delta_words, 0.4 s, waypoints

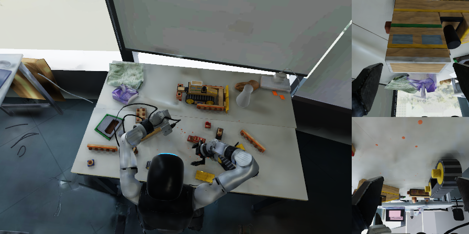R 86 1026 380, -54 84 6, -13 -1 -99, 81. L -99 993 572, -26 87 42, -84 1 -55, 82. Camera 1107, 0 86 51, 100 0 0

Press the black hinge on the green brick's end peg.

R right 0 tipaway 0 open 1 L left 3 up 46 near 4 tipnear 1 ccw 12 tipright 11 close 28
